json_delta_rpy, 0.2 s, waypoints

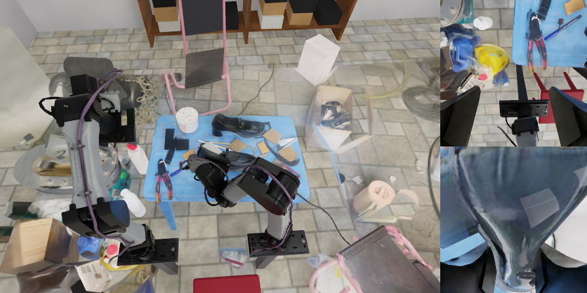R 328 -50 57, 94 0 -33, 30 -42 86, 36. L 275 273 294, 43 -3 -90, -2 -100 3, 87. Camera -181 -24 940, 54 -2 -84, -6 -100 -1

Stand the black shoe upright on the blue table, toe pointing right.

{"right": {"position": {"x": 5.6, "y": 3.3, "z": 3.8}, "rotation": {"roll": 2.7, "pitch": -2.1, "yaw": -4.5}, "grip": 0.00}, "left": {"position": {"x": -0.1, "y": -0.1, "z": 0.1}}}
